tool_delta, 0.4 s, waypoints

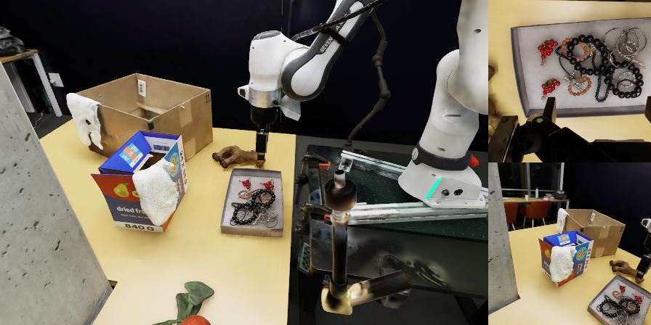R 58 467 733, 1 100 3, -14 3 -99, 89. Camera 683, 0 57 82, 100 0 0

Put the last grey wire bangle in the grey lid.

R492506500497500498499
